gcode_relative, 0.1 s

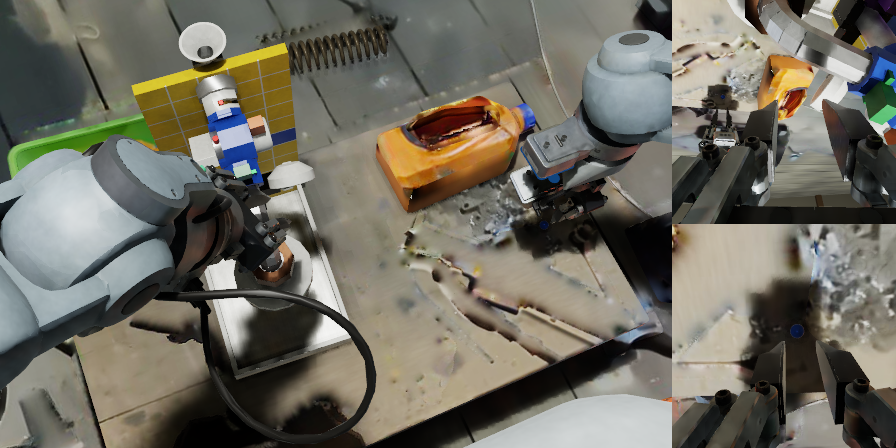R 361 -383 53, 1 1 -100, 100 0 1, 22. L 391 -30 307, 27 -44 -86, 94 32 13, 29. Camera 100 30 984, 35 -15 -92, -39 -92 0

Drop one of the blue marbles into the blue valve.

T1 G91 G1 X0.0 Y0.0 Z0.0 A0.0 B0.0 C0.0 S21.5
T2 G91 G1 X0.2 Y3.4 Z1.2 A-1.7 B2.6 C2.0 S27.9
